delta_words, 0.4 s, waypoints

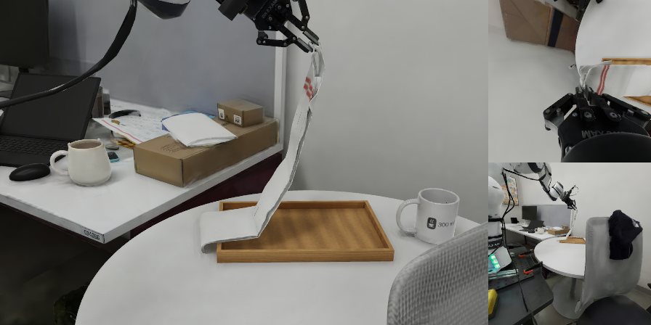R 125 160 1026, 78 62 -6, -63 78 -6, 9. Camera 573, 0 36 93, 100 0 0

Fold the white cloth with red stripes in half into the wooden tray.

R right 55 down 43 away 6 tipaway 1 ccw 1 tipright 2 close 9
